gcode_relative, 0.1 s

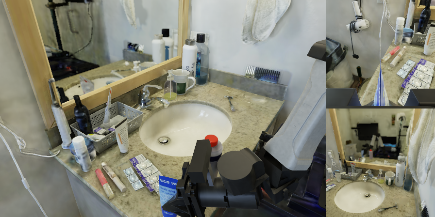R 310 319 53, 89 33 -32, 35 -94 1, 20. Camera 122 578 495, 53 -68 -50, -79 -61 -1

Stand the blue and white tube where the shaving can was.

G91 G1 X0.7 Y0.4 Z15.2 A0.3 B-0.4 C0.0 S0.0
